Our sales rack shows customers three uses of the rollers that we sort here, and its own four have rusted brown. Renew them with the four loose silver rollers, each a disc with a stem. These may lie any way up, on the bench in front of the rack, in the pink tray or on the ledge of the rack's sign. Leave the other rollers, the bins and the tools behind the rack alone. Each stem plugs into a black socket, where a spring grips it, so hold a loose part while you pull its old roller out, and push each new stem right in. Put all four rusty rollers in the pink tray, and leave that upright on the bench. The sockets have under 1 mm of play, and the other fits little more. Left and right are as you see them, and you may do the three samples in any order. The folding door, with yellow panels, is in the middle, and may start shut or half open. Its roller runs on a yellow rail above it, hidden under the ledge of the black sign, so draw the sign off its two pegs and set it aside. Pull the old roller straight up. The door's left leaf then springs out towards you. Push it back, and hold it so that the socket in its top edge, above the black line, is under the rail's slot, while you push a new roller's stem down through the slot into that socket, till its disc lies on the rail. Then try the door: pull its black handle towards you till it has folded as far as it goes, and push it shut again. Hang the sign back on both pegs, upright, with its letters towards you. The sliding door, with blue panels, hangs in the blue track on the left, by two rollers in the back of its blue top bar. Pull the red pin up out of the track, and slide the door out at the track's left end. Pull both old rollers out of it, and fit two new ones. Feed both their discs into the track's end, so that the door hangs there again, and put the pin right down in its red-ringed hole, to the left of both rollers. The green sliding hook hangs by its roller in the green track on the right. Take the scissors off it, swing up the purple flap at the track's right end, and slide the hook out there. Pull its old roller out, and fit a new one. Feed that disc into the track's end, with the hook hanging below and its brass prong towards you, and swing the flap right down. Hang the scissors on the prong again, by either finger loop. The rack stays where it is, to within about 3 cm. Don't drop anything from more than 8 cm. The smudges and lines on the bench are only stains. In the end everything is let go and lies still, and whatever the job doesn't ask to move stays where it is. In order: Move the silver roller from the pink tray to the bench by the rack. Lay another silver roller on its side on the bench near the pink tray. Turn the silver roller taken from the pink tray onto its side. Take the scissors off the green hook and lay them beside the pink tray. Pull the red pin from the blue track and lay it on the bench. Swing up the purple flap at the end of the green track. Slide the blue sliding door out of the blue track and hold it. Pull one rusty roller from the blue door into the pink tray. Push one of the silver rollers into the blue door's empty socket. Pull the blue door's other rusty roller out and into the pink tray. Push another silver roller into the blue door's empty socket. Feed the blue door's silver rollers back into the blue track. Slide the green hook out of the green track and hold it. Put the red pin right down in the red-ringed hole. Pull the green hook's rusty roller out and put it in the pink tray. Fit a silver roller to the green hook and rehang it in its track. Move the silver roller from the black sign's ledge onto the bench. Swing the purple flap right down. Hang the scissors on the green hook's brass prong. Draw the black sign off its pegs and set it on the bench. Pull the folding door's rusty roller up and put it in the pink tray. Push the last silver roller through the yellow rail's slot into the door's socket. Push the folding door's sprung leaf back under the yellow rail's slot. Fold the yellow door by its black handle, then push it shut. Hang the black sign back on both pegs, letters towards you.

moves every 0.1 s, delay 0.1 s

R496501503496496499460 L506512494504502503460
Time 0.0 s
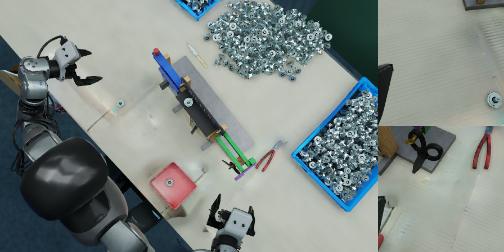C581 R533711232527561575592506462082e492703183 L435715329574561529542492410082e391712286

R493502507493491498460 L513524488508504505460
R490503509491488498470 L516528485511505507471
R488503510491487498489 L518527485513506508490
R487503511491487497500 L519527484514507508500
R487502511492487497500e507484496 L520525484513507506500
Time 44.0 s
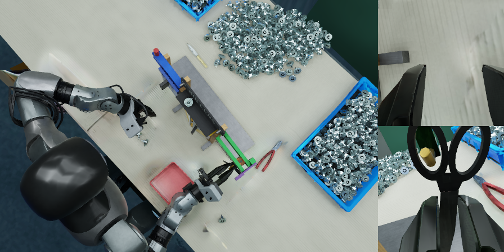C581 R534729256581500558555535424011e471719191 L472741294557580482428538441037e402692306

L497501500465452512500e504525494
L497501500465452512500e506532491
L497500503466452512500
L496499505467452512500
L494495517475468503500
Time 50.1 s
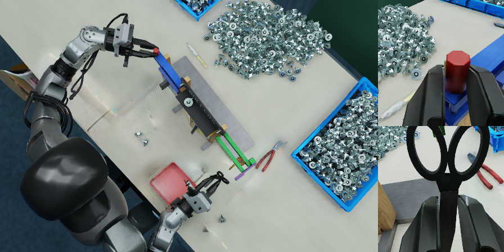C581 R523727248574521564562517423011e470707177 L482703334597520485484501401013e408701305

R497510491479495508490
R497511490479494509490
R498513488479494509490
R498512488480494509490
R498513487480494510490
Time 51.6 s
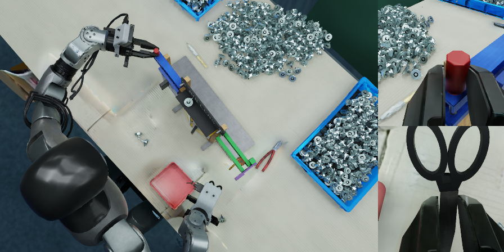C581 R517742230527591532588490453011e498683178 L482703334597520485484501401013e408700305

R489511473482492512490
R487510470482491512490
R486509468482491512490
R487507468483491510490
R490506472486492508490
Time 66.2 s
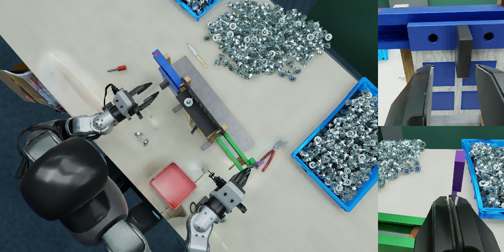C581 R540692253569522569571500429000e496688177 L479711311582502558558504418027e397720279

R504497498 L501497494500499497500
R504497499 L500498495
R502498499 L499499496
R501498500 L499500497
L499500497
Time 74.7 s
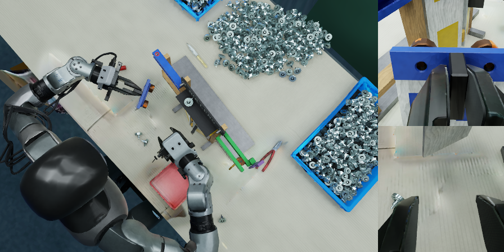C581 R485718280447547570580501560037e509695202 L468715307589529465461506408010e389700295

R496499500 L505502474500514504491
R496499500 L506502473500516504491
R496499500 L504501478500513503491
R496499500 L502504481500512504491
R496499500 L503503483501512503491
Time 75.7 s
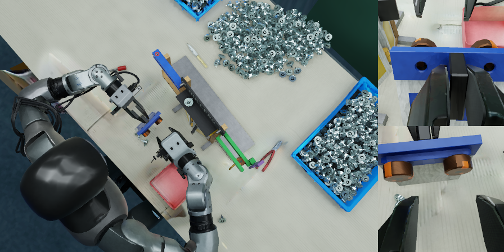C581 R484718280446547570579501561037e509696202 L472717287565536433428502431010e398701301

L502499496500505501491
L502499497500505501491
L501500496500505501491
L502499496500504501491
L502499498500503500491
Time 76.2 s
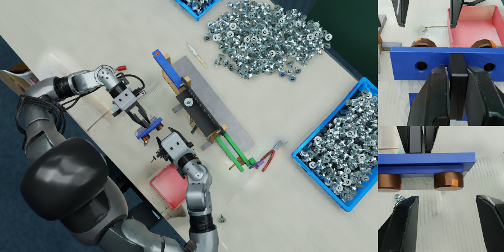C581 R484718280446547570579501561037e509696202 L473718284558537428422501437010e401702302

L501498500
L501498502
L501496503
L501496503
L501496503
L501496503
L501496503
L501496503
L501496503
L501496503
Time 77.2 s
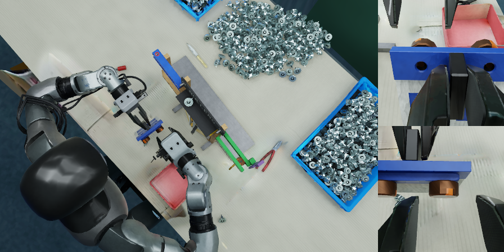C581 R484718280446547570579501561037e509696202 L473718283556538427421500439010e402702302

L501497502
L501498501
L501498501
L501498501
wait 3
R498504503501500501500
R497507506
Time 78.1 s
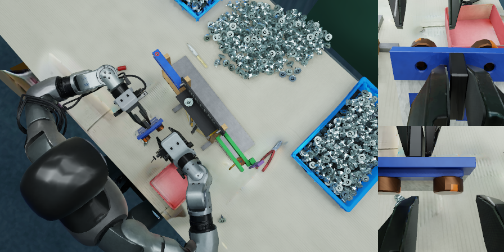C581 R483718280445546570579501562037e509696202 L473718284557538427421501439010e402702303

R498509507501500501500
R499509505
R498506505
R498505505
R498504506
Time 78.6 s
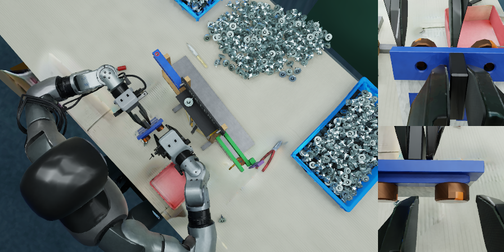C581 R481720282444544570578501563037e508699204 L473718284557537427421501439010e402702303

R498505505
R498506505
R500504503
R502503501
R502502500500501500463
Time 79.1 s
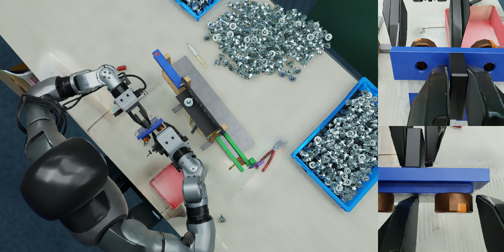C581 R480722284444544570578501563037e508700207 L473718284557537427421501439010e402702303

R502502500500501500463
R501501500500501500477
R501501500499501500478
R501501500499500500478
hold
R501502500
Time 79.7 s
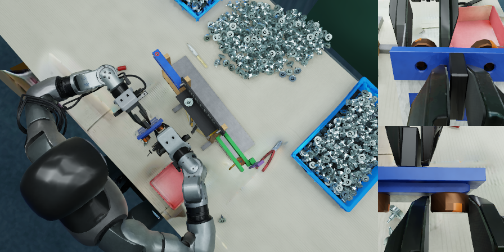C581 R480722285444544570578500562023e508700206 L473718284557537427421501439010e402702303

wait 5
R504503495 L498499501
R507505491 L497498503
R509507489 L497498504
R511506489 L497497505
R512506482499506498490 L497499503
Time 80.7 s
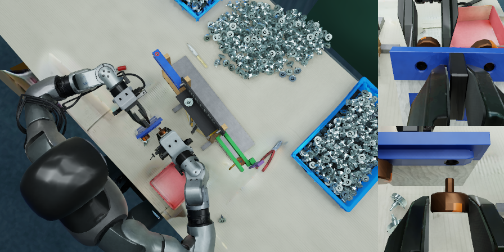C581 R482725281444546569578502562023e507699202 L473717285557537427421501439010e402701303

R515510473495510496490 L498500502
R510507476496509497490
R506506475496509497490
R504509471495510497490
R503509471495509496490
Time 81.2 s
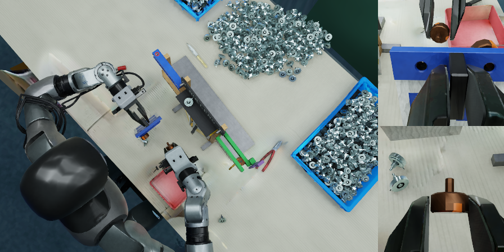C581 R487731269456555571586503551023e505695192 L472716285557537427421501439010e402701303

R501507472496509496490
R501509469495510496490
R500508472495509497490e486483478
R501507475495509496490e487484482
R504508475495509495490
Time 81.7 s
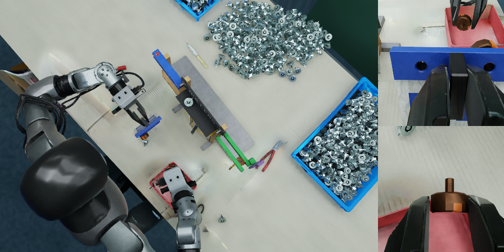C581 R488737254471565570593503536023e500687181 L472717285557537427421501439010e401701303

R504508476495509495490
R502510489498505497490
R500512498
R499515499
R498513494
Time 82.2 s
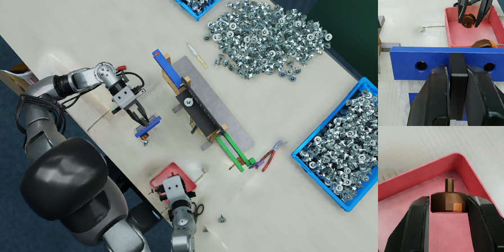C581 R490742249481570569596499527023e496685177 L472717285557537427421501439010e401701303

R497511495
R497509497
R497510497
R497509497
R497508497
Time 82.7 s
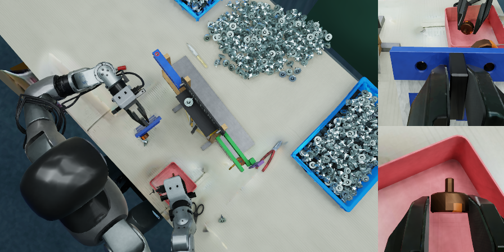C581 R490746248481570569596500527023e496688177 L472717285557537427421501439010e401701303

R496508497
R497508497
R497505498
R497503498
R496501498500499501514
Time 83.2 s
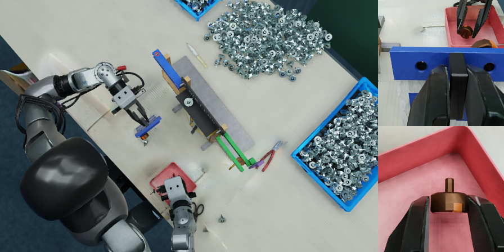C581 R490748248481570569596500527023e495690177 L472717285557537427421501439010e401701303

R496501498500499501510
R496501498500500501507
R496502497
R496502497
R496502497
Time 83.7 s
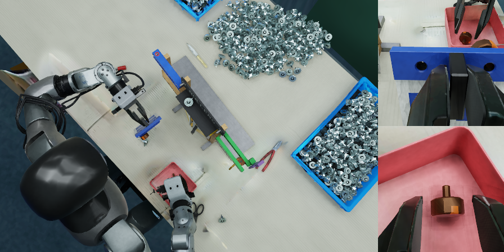C581 R490748248481570569596499527032e495690177 L472717285557537427421501439010e401701303

R496502497
R496502497
R496501497
R496501497
R497501497
R497501498
R497500498
R498501498
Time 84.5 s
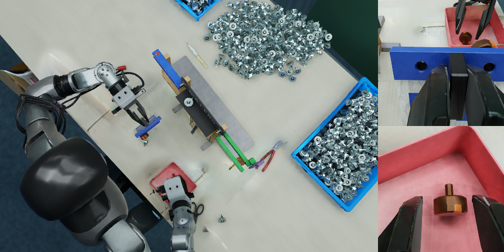C581 R490748248481570569596500527032e495690177 L472717285557537427421501439010e401701303

R498501498
R498500498
R498500498
R498501498
R498501498
R497501498
R498501498
R498501498
R497501498
R497501498
R497500498
R498500498
R497500498
R497500498
R498500498
R498500499
R498500499
R498486498 L500500506500495500491
R498470499 L500500513500489500491
R497468500 L501499513500489500491
R496478503500493501506 L502497515500488499491
R496488504500486500506 L502497518500486499491
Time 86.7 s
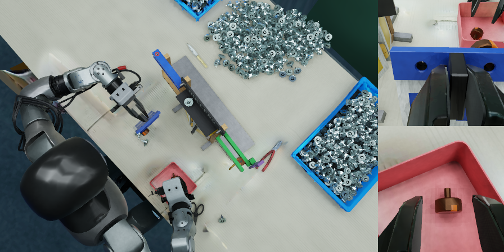C581 R490740247480571568595499530034e497683177 L472717290566538435430500429010e398700301

R495494503499481500500 L501498520500485499491
R495498502497481499500 L501496519501485499491
R491502504496481498500 L502496516501487499491
R489505505495481498500 L501496514501489499491
R486510508493481498500 L502497511500492498491
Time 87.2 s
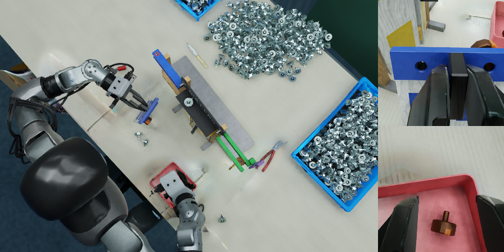C581 R487737252462571559582496557037e502686184 L472717298578538451447500415010e394699300

R485512510492482497500 L501498509500493499491
R482515513491482496500 L501498507500495499491
R480517515491483496500 L500499505500496500491
R479517519491484496500 L501498502
R480516518492486496500 L500499501
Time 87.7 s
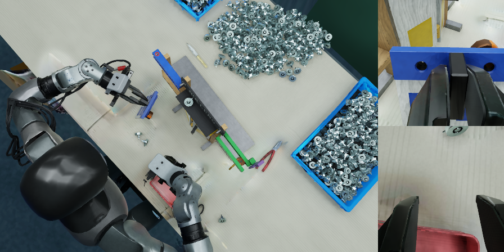C581 R479740261452576543564496577037e507695197 L472717301582538457453500412010e393699299

R485514515493489496500 L500499500500499499491
R489512512494492496500
R492508511496494497500
R493506510498495498500 L501498499
R495504509498496498500 L501499499
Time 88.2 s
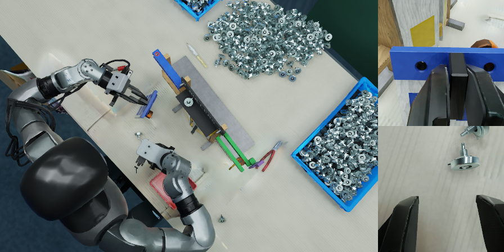C581 R471744269449581529549500587037e508700214 L472717301582538458454500411010e393698299

R496502508499496498500
R497502507499497498500
R498502506500498499500
R498501506500498499500
R498500506500497499500
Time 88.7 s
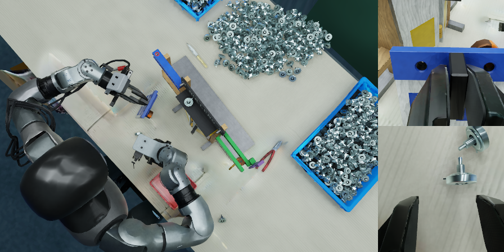C581 R469745272449582526546501589037e508701219 L472717301583537458454500411010e393699298

R497499507500497499500
R498499506
R500499504
R501499502
R501498502
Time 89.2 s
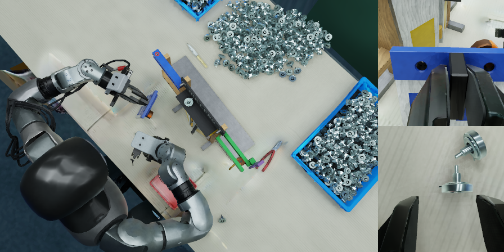C581 R468745273449583524543501590037e507701221 L472717301583537458454500411010e393699298

R501498502
R501498502
R501498502
R501498502
R501498502
R500498501
R500499501
hold
R501504505
R502508508
R502508506
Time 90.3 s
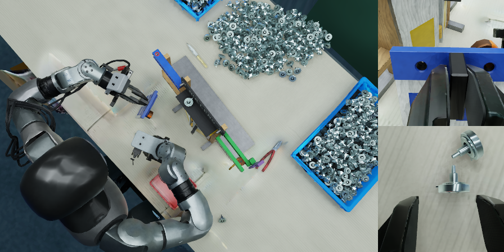C581 R469746274449583524543501590037e507701222 L472717301583537458454500411010e393699298

R499508504
R497508502
R496509502
R498507501
R497506500
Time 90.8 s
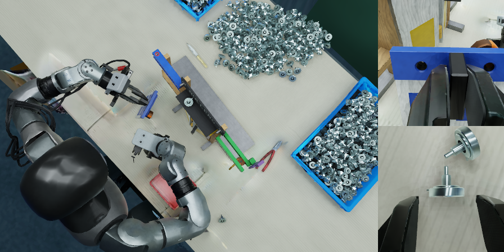C581 R468749276449583524543500590037e506703223 L472717301583537458454500411010e393699298

R497506500
R496507501
R496508501
R497507500
R498504499
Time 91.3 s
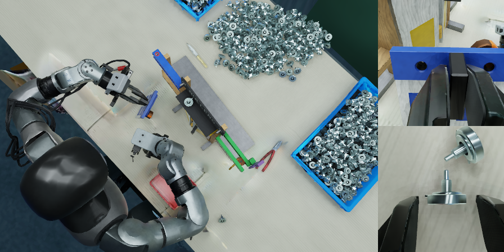C581 R467752276449583524543500590037e505704224 L472717301583537458454500411010e393699298

R498502500
R498501500500500500463
R498501499500500500463
R499501499500500500477
R499500499500500500477
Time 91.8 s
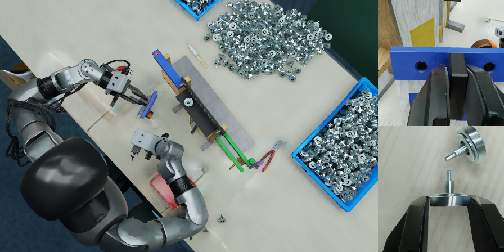C581 R467753276449583524543500590024e505704224 L472717301583537458454500411010e393699298

R499500499500500501477
hold
hold
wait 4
R501490499
R503479498
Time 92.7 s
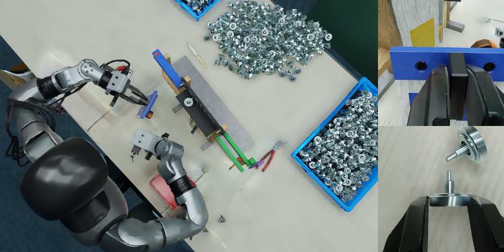C581 R467752276449583524543500590024e505704223 L472717301583537458454500411010e393699298

R503475499504504505490
R502477501508508510490
R503480503511510513490
R504478506513510513490
R506477507513510513490
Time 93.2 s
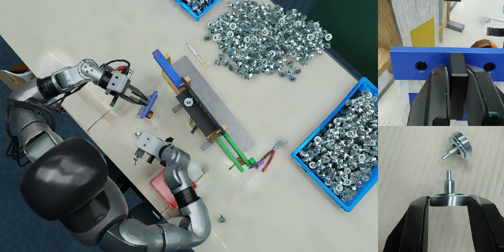C581 R470744275443573537554499584024e506704215 L472717301583537458454500411010e393699298

R508476507513510514490
R510476507513510514490
R513476508513510514490
R516476508512510513490 L495499490500506500491
R517475508512511513490 L490499480500512500491
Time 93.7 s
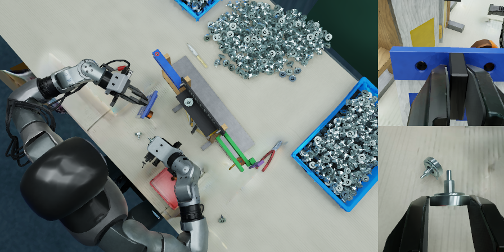C581 R475736277438553558567498574024e504706204 L472717301582537456453500412010e393699299

R517476508511511513490 L492497476499517500491
R517477507511510513490 L498494479500518499491
R515480506510509511490e491508492 L503497480500517499491
R511482505509508510490e491508494 L504502482499515500491
R507486504507505507490 L503504486499511501491
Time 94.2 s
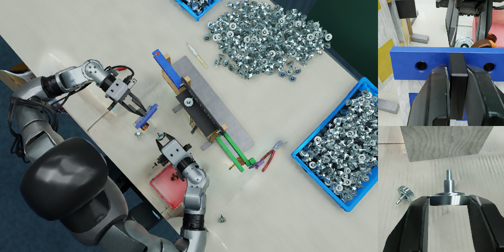C581 R481729279440535572577501564024e501707200 L471714291570535438433502425010e395699300

R505491502504503504490 L502506489500508502491
R502494502503502503490 L501506491500506502491
R501495501502501503490 L502505492500505502491
R501495501502501502490 L502505494500504502491
R501496500502501502490 L502505494500504502491
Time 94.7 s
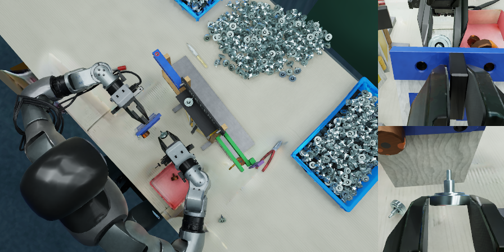C581 R483726280442528577580502560024e499708199 L473716286562536430424502435010e400701302

R500496500 L501505494500504502491
R500496501502501502490 L501504495500504502491
R500497501 L501504496500503501491
R500497501 L501502498
R500498500
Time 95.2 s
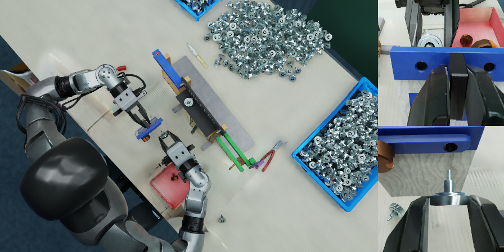C581 R483726280442526577581502559024e499709199 L473717284557537427421501438010e402702302

R500498500
R500498500
R500498500
R499498500
R499498500
R499498500
R499498500
R499498500
R499498500
hold
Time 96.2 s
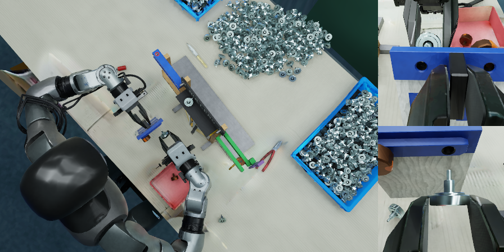C581 R483725280443526578581502559024e499709199 L473717284557537427421501439010e402702303

hold
hold
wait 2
R499499503498499498490
R497499505497498497490
R496499506496498496490
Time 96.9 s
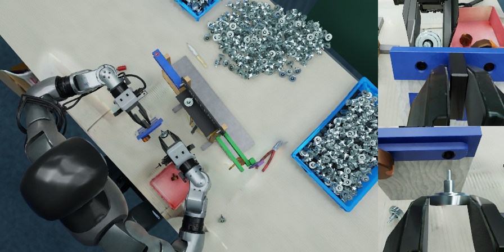C581 R483724281443527577580501559024e500708199 L473717284557537427421501439010e402702303

R495501505496498496490
R496501504497498497490
R496501503
R497500503
R497499504
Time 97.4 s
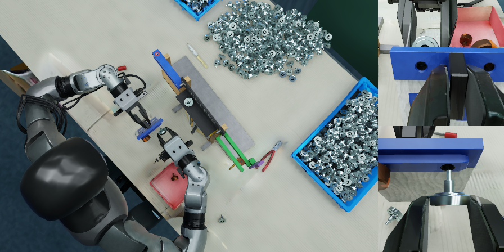C581 R482724282442531575579501561024e501707202 L473717284557537427421501439010e402702303

R497499503
R498500502
hold
hold
hold
hold
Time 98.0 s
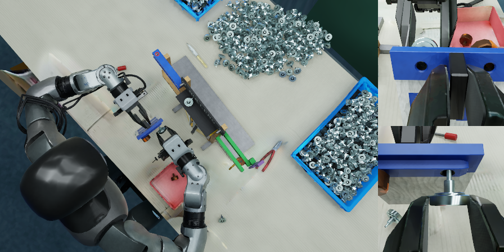C581 R481724283442531575579500561024e502707202 L473717284557537427421501439010e402702303

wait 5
R500501500
R499502500
hold
R499500500
R499498501
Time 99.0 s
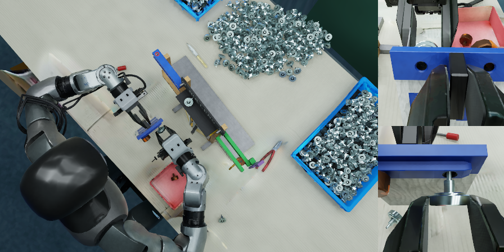C581 R481724283442532575579501561024e502708203 L473717284557537427421501439010e402702303

R499496501
R498496501
R498496502
R498496502
R497496503
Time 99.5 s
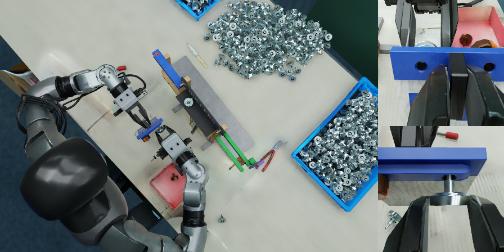C581 R481724284442533575579501561024e503707204 L473717284557537427421501439010e402702303

R497496503497500497490
R497495502493500493490
R496494502490499491490
R495494502489499491490 L499500498
R494493503490499492490 L499501496
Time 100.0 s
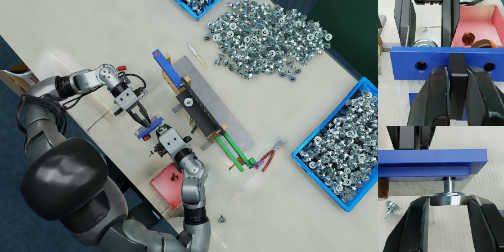C581 R481724284446547570580500561024e505704206 L474718285558538428422501438010e402702303

R493491502491500493490 L499501494
R493491502495499496490 L499501494
R492491503 L498501494
R492489505503498501490 L498501494
R492489505504498501490 L498501494
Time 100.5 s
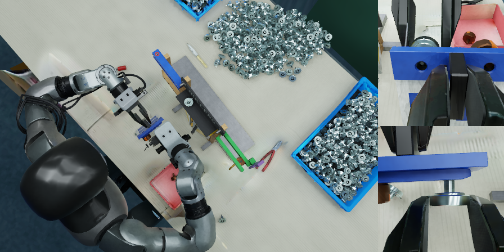C581 R481723284452560563580502560024e509700212 L473718284558538428422501438010e402702302

R495491504504498501490 L499500495
R497494503504499501490 L500500498
R498495503504499501490 L501498499
R500497503504499501490 L501498501
R500497503504499500490 L501498500
